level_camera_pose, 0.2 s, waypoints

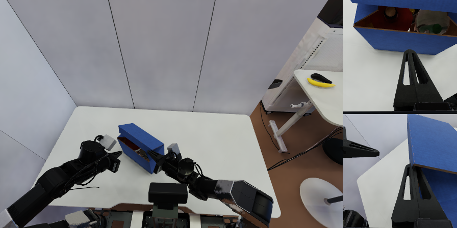R -72 631 291, -81 0 58, 52 46 72, 2. L -197 627 282, 38 64 66, 87 0 -50, 0. Camera 853, 2 78 62, 100 -3 0
R482658323419500558552546572002 L451657321538564566587500450000

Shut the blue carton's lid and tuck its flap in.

R481661322419501558556531577000 L451657321538565566587500450000
